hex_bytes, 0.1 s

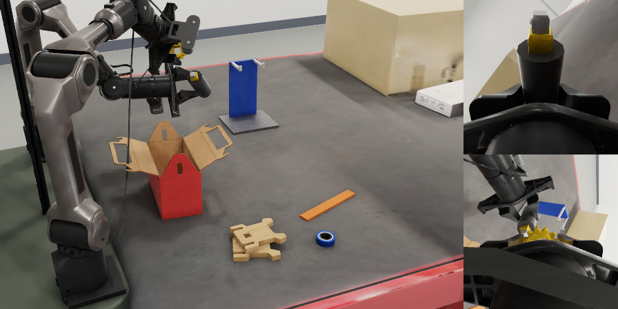R -129 373 1228, 27 60 75, 18 -80 58, 47. L -88 490 1320, 95 7 30, 14 76 -63, 38. Camera 692, 0 47 88, 100 0 0

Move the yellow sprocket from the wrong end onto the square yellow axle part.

7B678988B8188037C1877800800800800800800B67
